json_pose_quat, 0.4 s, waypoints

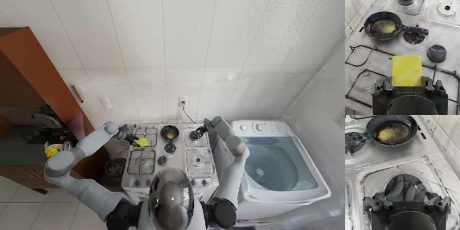R 686 -218 35, 17 54 -82, 95 -30 0, 95. L 519 262 154, 19 -50 -85, -94 -34 -1, 65. Camera -117 -5 1136, 70 0 -72, 0 -100 0
{"right": {"position": [0.686, -0.218, 0.035], "rotation": [0.174, -0.770, -0.564, -0.241], "gripper": 0.095}, "left": {"position": [0.519, 0.262, 0.154], "rotation": [0.156, 0.786, -0.553, 0.228], "gripper": 0.065}}

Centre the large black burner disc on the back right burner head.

{"right": {"position": [0.685, -0.221, 0.043], "rotation": [0.177, -0.770, -0.562, -0.244], "gripper": 0.102}, "left": {"gripper": 0.061}}
